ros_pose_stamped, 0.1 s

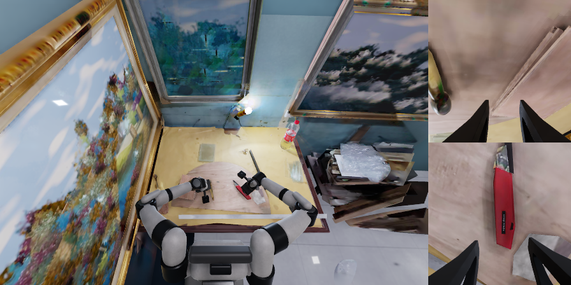R 424 -211 103, 15 14 -98, 64 -77 -1, 49. L 448 100 71, 25 21 -95, -28 95 14, 29. Camera -57 30 1223, 62 -2 -79, -1 -100 2
right_pose: {position: {x: 0.4244, y: -0.2109, z: 0.1030}, orientation: {x: -0.935, y: -0.338, z: -0.096, w: 0.043}}
right_gripper: {position: 0.0487}
left_pose: {position: {x: 0.4476, y: 0.1002, z: 0.0709}, orientation: {x: -0.133, y: 0.977, z: 0.089, w: 0.139}}
left_gripper: {position: 0.0287}

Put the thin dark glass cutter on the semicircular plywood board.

right_pose: {position: {x: 0.4113, y: -0.2188, z: 0.1193}, orientation: {x: -0.935, y: -0.338, z: -0.095, w: 0.039}}
right_gripper: {position: 0.0500}
left_pose: {position: {x: 0.4534, y: 0.1263, z: 0.0741}, orientation: {x: -0.138, y: 0.976, z: 0.091, w: 0.139}}
left_gripper: {position: 0.0303}
